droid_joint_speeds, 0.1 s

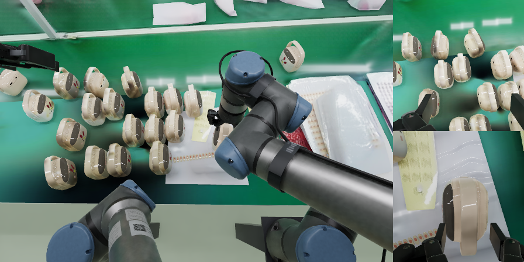R joints -41 -84 -125 -61 90 60, 359 -95 136, 0 0 -100, -20 -98 0, 53. L joints -46 -53 -110 -85 71 40, 370 354 430, 48 0 -87, -2 -100 -1, 88. Camera 72 3 762, 41 1 -91, 1 -100 0

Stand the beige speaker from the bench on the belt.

[0.01, -0.09, -0.10, 0.19, 0.00, -0.03, 0.40, 0.00, 0.00, 0.00, 0.00, 0.00, 0.00, 0.00]
